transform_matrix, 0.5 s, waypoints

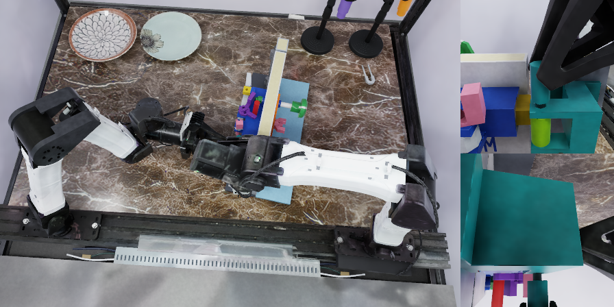R 183 -39 197, 70 8 -71, -10 99 1, 12. L 198 2 143, -16 -99 -1, -99 16 1, 23. Camera -156 -26 926, 39 1 -92, 6 -100 2
right matrix: -0.703 -0.104 0.704 0.183 -0.068 0.995 0.079 -0.039 -0.708 0.007 -0.706 0.197; gripper: 0.012
left matrix: 0.006 -0.988 -0.156 0.198 -0.006 0.156 -0.988 0.002 1.000 0.007 -0.006 0.143; gripper: 0.023

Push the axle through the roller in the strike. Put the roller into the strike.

right matrix: -0.703 -0.104 0.704 0.182 -0.058 0.994 0.089 -0.039 -0.709 0.022 -0.705 0.192; gripper: 0.001
left matrix: 0.010 -0.987 -0.159 0.199 -0.009 0.159 -0.987 0.010 1.000 0.011 -0.007 0.145; gripper: 0.022
